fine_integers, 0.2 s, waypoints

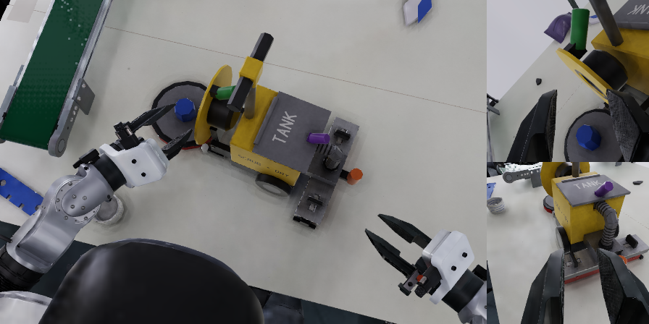R 206 -189 167, 48 83 -27, 86 -51 -3, 23. L 286 105 170, 83 -51 -21, -53 -63 -57, 38. Camera 83 -36 761, 27 7 -96, 24 -97 0
20614,-18851,16653,-18377,-10201,-13733,2299,28593,10514,16994,-20084,13389,-19409,3789

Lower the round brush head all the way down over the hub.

20638,-18833,16633,-18420,-10227,-13732,2411,29789,6483,18394,-16504,11637,-21574,3742
